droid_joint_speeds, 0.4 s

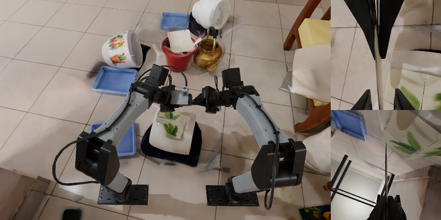R joints 7 86 71 -45 -46 101, 333 -67 350, 26 76 -60, -93 2 -37, 4. L joints -25 90 80 -44 27 66, 332 -10 352, 27 -63 -73, -93 3 -37, 24. Camera -109 36 1008, 52 2 -85, 1 -100 -2

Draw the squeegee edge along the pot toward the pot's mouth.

[-0.01, -0.06, -0.13, 0.11, -0.06, -0.51, 1.00, 0.19, -0.06, 0.19, -0.47, 0.07, 0.06, 0.86]
